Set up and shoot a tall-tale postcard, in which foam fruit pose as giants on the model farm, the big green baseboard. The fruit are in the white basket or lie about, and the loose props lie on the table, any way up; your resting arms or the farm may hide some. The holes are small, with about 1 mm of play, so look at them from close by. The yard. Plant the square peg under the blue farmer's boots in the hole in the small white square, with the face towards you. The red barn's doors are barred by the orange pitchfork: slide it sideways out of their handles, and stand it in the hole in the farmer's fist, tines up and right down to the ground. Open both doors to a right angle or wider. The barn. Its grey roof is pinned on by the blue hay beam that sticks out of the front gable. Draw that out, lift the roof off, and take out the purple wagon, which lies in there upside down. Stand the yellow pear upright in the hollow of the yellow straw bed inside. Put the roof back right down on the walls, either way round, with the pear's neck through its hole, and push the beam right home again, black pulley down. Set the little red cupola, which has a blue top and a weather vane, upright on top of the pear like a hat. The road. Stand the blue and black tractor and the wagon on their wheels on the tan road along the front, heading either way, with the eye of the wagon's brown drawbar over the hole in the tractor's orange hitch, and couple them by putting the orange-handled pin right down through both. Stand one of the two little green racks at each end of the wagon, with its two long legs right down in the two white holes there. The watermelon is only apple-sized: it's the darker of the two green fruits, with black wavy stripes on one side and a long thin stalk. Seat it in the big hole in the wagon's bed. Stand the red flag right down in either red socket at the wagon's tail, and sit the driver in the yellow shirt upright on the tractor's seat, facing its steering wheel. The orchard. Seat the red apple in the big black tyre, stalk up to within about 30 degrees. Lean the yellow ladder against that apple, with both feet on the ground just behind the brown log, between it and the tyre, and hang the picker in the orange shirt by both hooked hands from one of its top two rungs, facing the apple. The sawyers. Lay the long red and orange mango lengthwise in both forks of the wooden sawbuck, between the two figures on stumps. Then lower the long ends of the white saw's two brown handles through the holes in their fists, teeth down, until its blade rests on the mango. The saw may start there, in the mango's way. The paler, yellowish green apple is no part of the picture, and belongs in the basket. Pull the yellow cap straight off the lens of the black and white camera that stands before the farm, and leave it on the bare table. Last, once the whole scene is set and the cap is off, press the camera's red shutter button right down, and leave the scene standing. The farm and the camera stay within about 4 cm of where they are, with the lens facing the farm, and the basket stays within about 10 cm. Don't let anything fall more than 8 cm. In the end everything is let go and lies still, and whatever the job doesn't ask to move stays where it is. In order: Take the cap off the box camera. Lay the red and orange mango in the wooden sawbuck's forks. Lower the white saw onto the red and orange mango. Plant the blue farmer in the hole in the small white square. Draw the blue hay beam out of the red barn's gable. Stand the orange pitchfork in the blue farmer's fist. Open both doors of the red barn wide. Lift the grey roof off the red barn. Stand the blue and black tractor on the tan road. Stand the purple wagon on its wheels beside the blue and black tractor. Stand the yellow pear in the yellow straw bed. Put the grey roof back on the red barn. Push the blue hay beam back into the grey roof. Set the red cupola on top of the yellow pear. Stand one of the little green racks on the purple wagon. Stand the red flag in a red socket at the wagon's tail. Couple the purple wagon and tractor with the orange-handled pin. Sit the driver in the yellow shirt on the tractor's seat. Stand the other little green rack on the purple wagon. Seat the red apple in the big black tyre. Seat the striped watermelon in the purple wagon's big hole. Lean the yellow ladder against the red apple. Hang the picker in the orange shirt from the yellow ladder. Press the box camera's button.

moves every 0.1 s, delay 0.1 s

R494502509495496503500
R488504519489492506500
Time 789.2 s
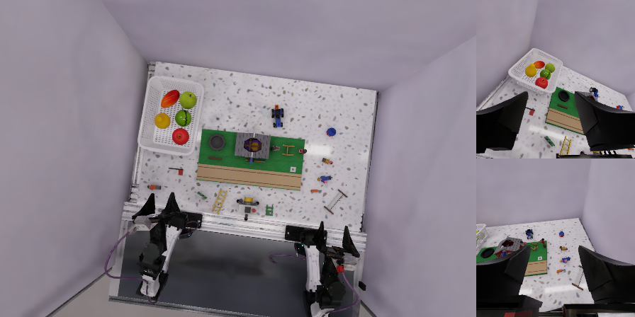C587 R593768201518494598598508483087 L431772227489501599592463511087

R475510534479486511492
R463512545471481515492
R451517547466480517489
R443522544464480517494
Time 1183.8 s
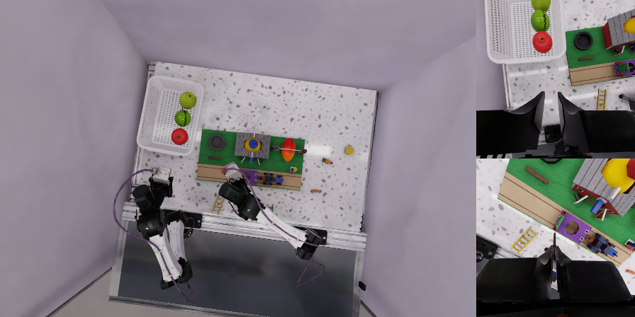C587 R502817235479587544590500543002 L432798243517565574597501477025

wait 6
R501505501
R501513501
R501519501
R501522501
R499517502
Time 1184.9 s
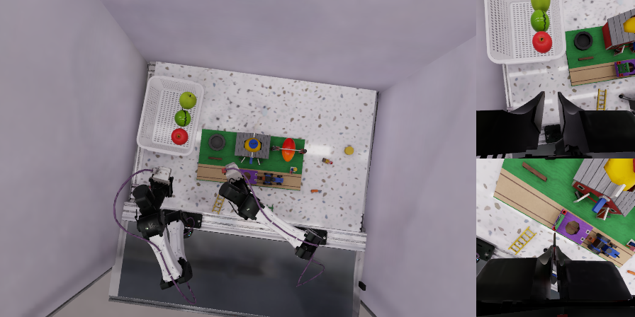C587 R503821235480588543590500543002 L432798243517565574597501476025

R498513504502501503499
R498510504502501503499
R498509503
R498506503
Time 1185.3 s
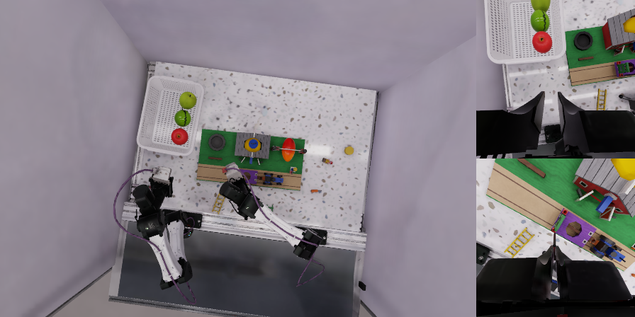C587 R503826235480588543590500543002 L432798243517565574597501476025

R498505502
R499505501
R500505501
R500505501
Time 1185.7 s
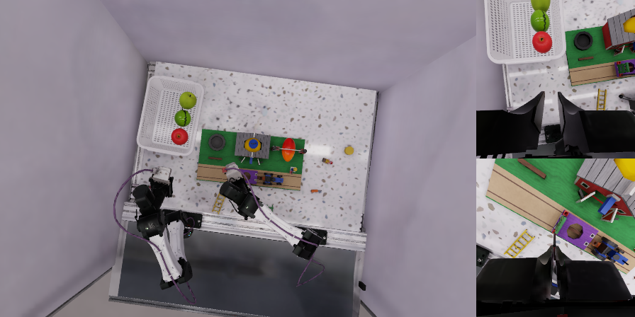C587 R502828235479587544590500543002 L432798243517565574597501476025

R500505501
R501504501
R501503500
R501502500
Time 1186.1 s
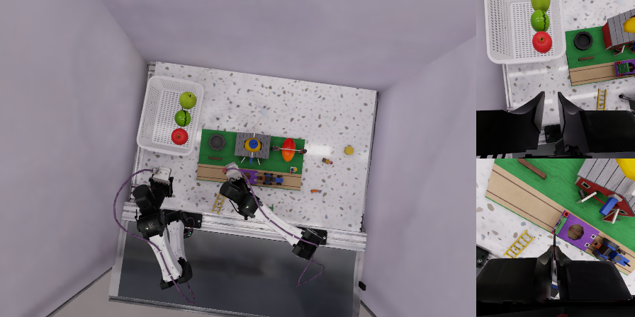C587 R502829235479587544591500543002 L432798243517565574597501476025

hold
hold
hold
hold
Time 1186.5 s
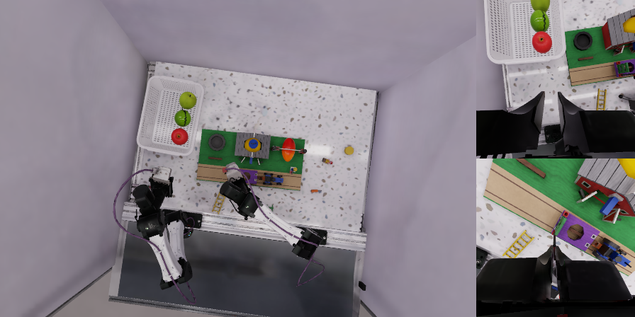C587 R502830235479587544591500542002 L432798243517565574597501476025

R500497500
R500497500
R500497500
R500497500
R500497500
R500498500
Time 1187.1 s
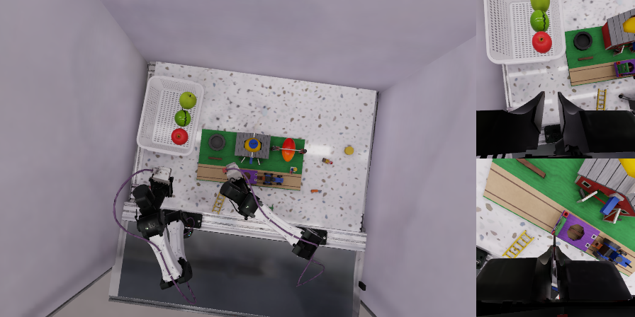C587 R502830235479587544591501542002 L432798243517565574597501476025

hold
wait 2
R500503500500499500499
R500506500
R500506500
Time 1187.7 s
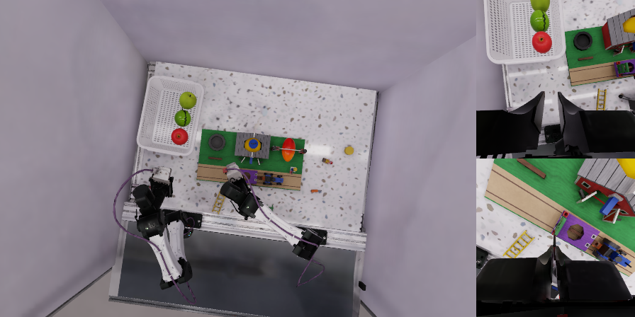C587 R502830235478587544591501542002 L432798243517565574597501476025

R500506500
R499505500501499500499
R500504500
R499502500
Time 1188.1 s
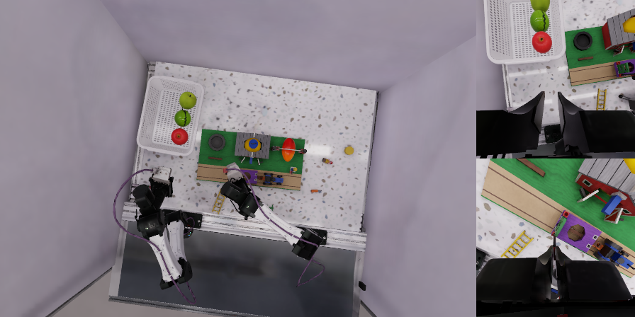C587 R503832235478587544591501542002 L432798243517565574597501476025

hold
hold
hold
R500500501501499500523
R500500501501499500523
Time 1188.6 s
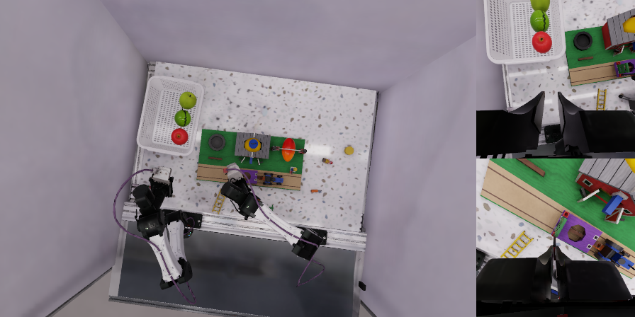C587 R503832235478587545591501542003 L432798243517565574597501476025

R500500501501499500520
hold
hold
hold
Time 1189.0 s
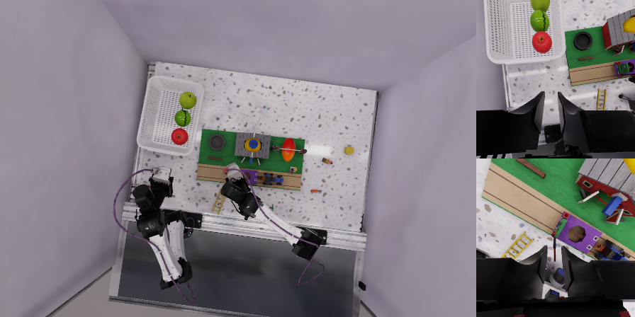C587 R502832235478586545591501542024 L432798243517565574597501476025

hold
R500491498500500500500
R499482497500501501500
R502475493
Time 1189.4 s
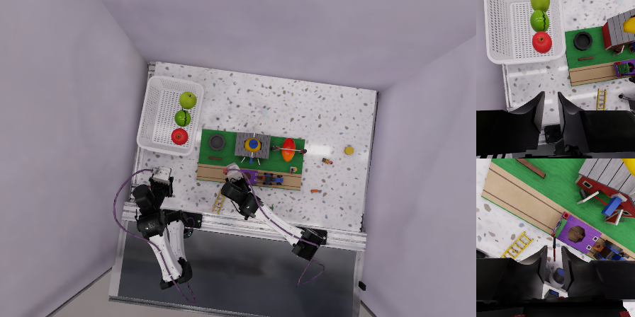C587 R503832235478586545590501543024 L432798243517565574597501476025

R504469490
R504470489499501501500
R504474487
R503481489
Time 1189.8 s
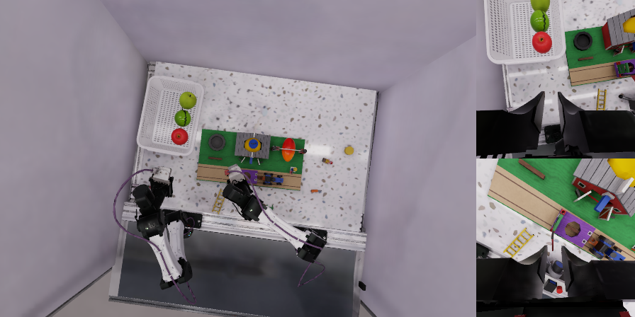C587 R504825234477586546590501543024 L432798243517565574597501476025

R502487490498502499500
R500490493
R498491495
R497492496
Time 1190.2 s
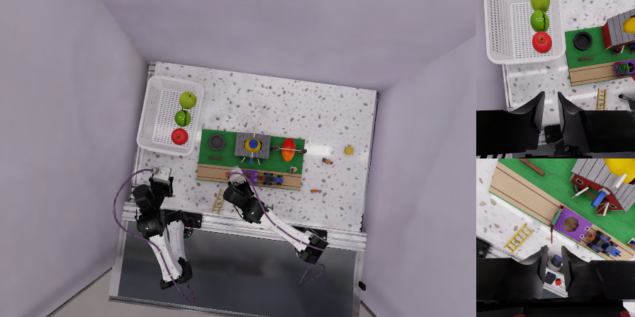C587 R506822232478586546590500543024 L432798243517565574597501476025

R497493497
R496493497
R496494498
R498497499
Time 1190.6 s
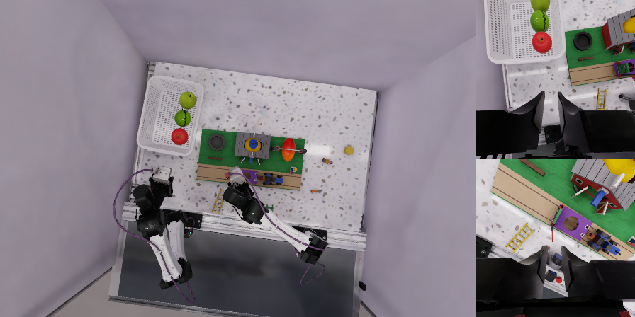C587 R505821232478586546591501543024 L432798243517565574597501476025

hold
R501503500
R500503500
R499502500
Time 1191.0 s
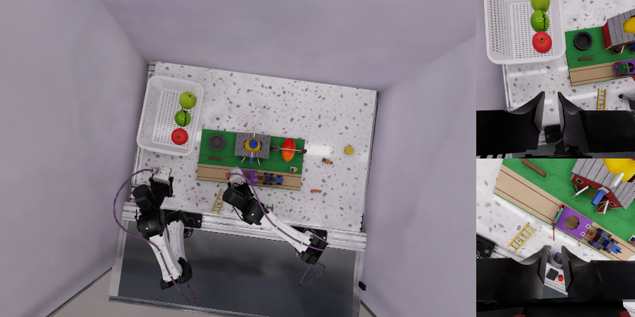C587 R505820231478586546591501542024 L432798243517565574597501476025

R499502501
R500502501
R500502500
R499502500
R500502500
R500502501
R511497505500497495505
R523493509500494491505
R545485514499489484507
R563479518498484479500
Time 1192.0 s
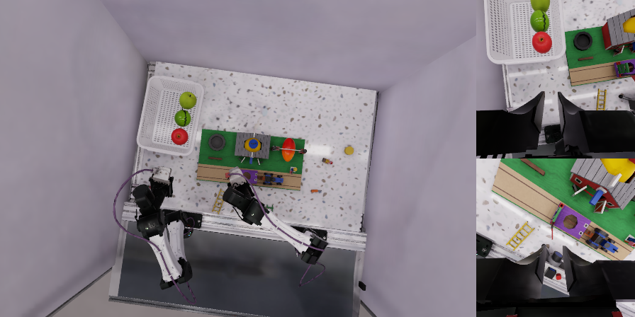C587 R507819232480587545590498544029 L432798243517565574597501476025

R579481516495480475500
R587483510493475473500
R588494502490471473500
R587504499488469473500
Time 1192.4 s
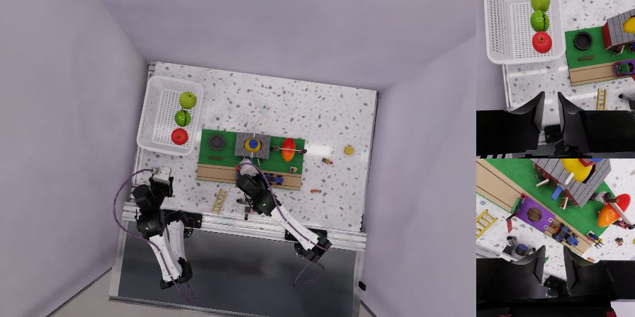C587 R528814240495591541581480554032 L432798243517565574597501476025

R585519493485467475500
R584530487481466475500
R581534482479465478500
R576532479478464482500
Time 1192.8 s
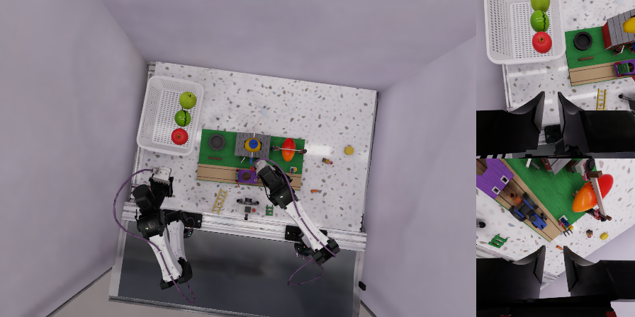C587 R555818241510595531559470574032 L432798243517565574597501476025

R572533474477463486500
R568533471476462490500
R558533468476462494500
R549533468477464498500
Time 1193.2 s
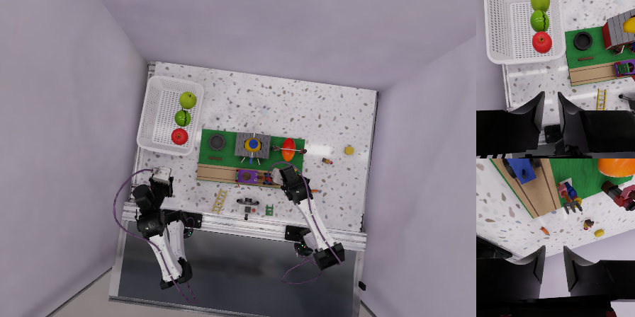C587 R579828234520597513532481593032 L432798243517565574597501476025

R533531473481469501500
R522530477485474503500
R509527485490481504500
R502525490494488504500
